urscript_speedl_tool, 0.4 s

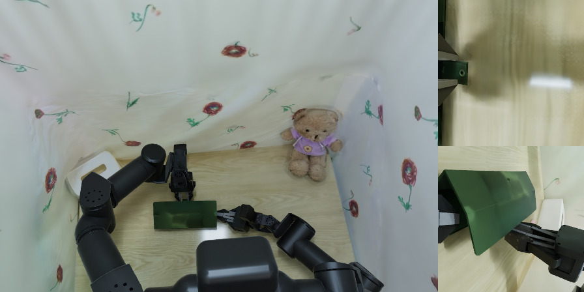R -3 1347 304, -89 38 25, 27 0 96, 0. L -131 1325 367, 2 96 -29, 100 1 7, 23. Camera 1366, 0 92 40, 100 0 0

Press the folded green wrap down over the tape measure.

speedl(in_tool([-0.023, -0.010, -0.104, 0.18, 0.07, -0.06]), a=5) # right
rq_move(202) # right
speedl(in_tool([-0.106, -0.004, -0.067, 0.00, 0.53, 0.00]), a=5) # left
rq_move(198) # left
